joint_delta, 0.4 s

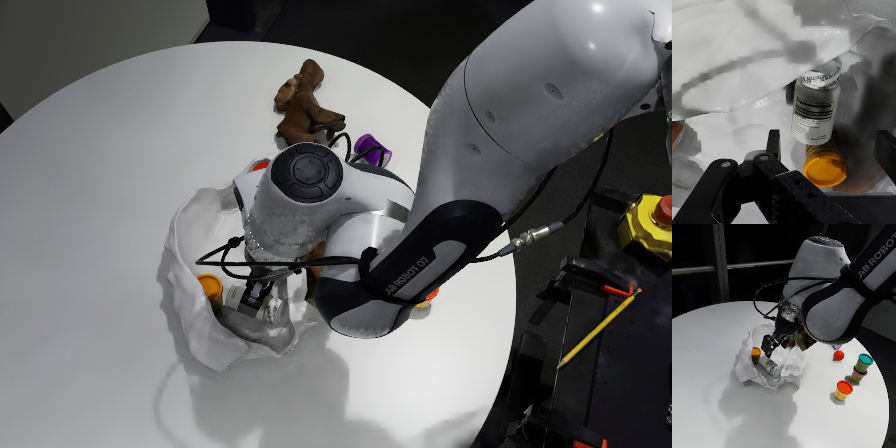R joints 13 36 -3 -118 -5 170 13, 636 109 115, 25 1 -97, -4 100 0, 67. Camera 391 425 972, 18 -46 -87, -93 -37 0

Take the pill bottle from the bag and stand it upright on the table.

R497554501544504514506499
